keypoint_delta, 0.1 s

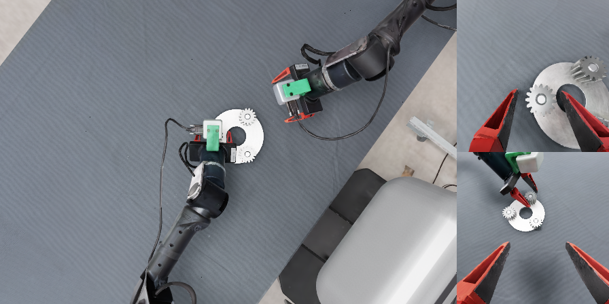R 127 913 163, -61 77 -20, -31 0 95, 86. L -32 1007 92, 2 77 64, 100 0 -3, 64. Camera 1037, 0 100 5, 100 0 0

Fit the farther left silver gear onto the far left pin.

R501501502502499496498498504 L499495499505500499496500498
